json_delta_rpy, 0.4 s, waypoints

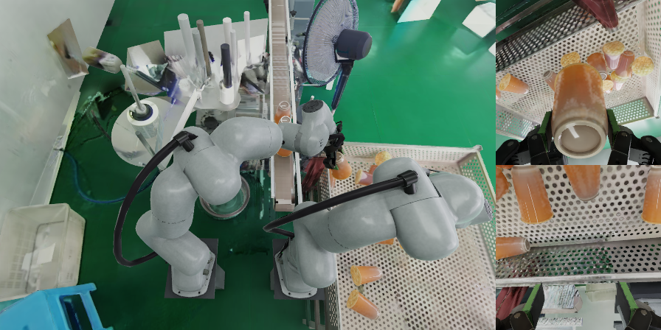R 136 -602 75, 11 46 -88, -99 17 -4, 88. L 357 -385 202, -12 -47 -88, 90 -43 11, 65. Camera -162 -27 1178, 45 1 -89, 1 -100 -1

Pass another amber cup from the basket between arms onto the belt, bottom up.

{"right": {"position": {"x": -58.6, "y": 8.8, "z": -41.7}, "rotation": {"roll": -6.9, "pitch": 0.5, "yaw": 5.6}}, "left": {"position": {"x": 17.4, "y": 62.9, "z": 5.9}, "rotation": {"roll": 9.5, "pitch": -3.9, "yaw": -5.1}, "grip": 0.50}}
